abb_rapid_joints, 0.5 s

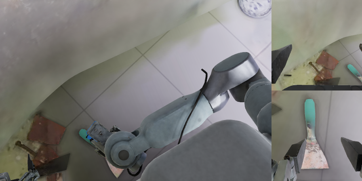R joints -34 77 -61 99 99 -21 77, 239 102 128, 24 11 -96, 38 -93 -1, 58. L joints 117 -75 -73 -137 -19 34 38, 296 335 393, 77 -20 -60, -27 -96 -3, 101. Camera 115 60 1445, 16 -9 -98, -51 -86 0
T_ROB_R: MoveAbsJ [-33.8,76.8,-61.1,98.5,98.9,-20.6,77.3], vmax, fine, tool0;
T_ROB_R: g_MoveTo 57.7;
T_ROB_L: MoveAbsJ [117.3,-74.8,-73.4,-136.9,-19.2,33.5,37.9], vmax, fine, tool0;
T_ROB_L: g_MoveTo 101.4;

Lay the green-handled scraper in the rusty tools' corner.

Stop;
